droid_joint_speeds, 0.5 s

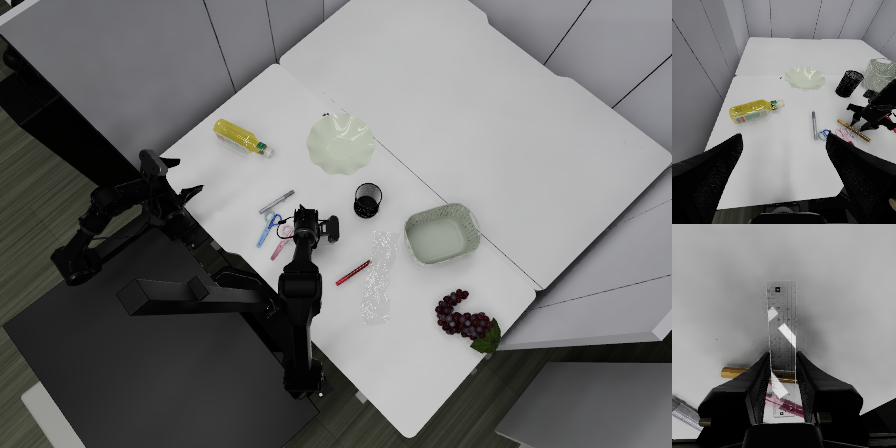R joints 50 129 -83 2 50 85, 265 0 15, -1 -1 -100, -62 -79 1, 29. L joints -3 -2 -27 1 64 -2, 100 308 250, 85 -2 -53, 0 -100 3, 100. Camera 77 -315 1392, 20 21 -96, 75 -66 1

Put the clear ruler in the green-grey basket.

[0.00, -0.15, -0.10, -0.01, 0.25, 0.01, 0.82, 0.00, 0.00, 0.00, 0.00, 0.00, 0.00, 0.00]
